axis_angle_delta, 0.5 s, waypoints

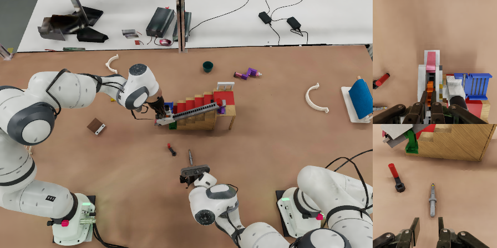R 167 -36 55, 71 9 -70, 14 -99 1, 32. L 433 103 126, -3 -19 -98, 100 -1 -3, 9. Camera -157 -10 1206, 44 0 -90, -2 -100 -1

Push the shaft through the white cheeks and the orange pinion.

right position: 1.8 -0.1 -1.6; rotation: -0.83 0.02 -0.56 0.3; gripper: 3.1
left position: 0.0 0.0 0.0; rotation: 0.39 0.91 0.11 0.1; gripper: 0.0
